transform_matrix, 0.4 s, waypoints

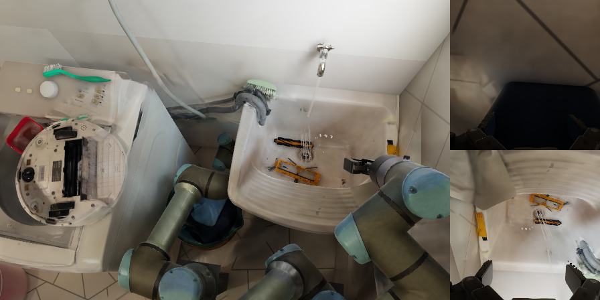R 370 -260 1148, 47 1 -88, -1 100 1, 88. L 652 133 114, -16 -37 -92, 99 -3 -16, 87. Camera 80 -21 1929, 34 15 -93, 14 -98 -11
right matrix: -0.884 -0.013 0.467 0.370 -0.008 1.000 0.012 -0.260 -0.467 0.007 -0.884 1.148; gripper: 0.088
left matrix: -0.032 0.987 -0.156 0.652 0.930 -0.028 -0.367 0.133 -0.367 -0.157 -0.917 0.114; gripper: 0.087

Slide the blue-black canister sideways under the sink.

left matrix: 0.022 0.990 -0.137 0.646 0.925 -0.072 -0.374 0.094 -0.380 -0.119 -0.917 0.103
